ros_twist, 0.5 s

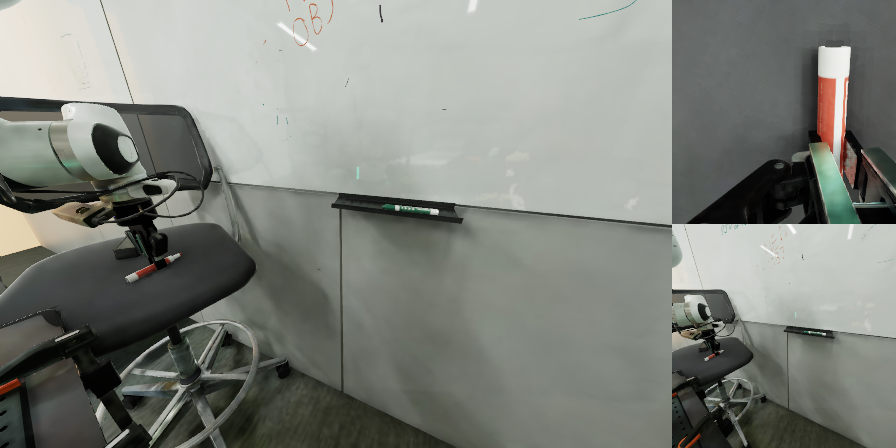R 359 323 15, 3 -2 -100, -19 98 -2, 18. Camera 249 -316 302, 75 55 -38, 59 -81 -2

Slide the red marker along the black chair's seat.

twist: {linear: {x: 0.001, y: 0.001, z: 0.001}, angular: {x: 0.01, y: 0.01, z: -0.01}}
gripper: {position: 0.046}
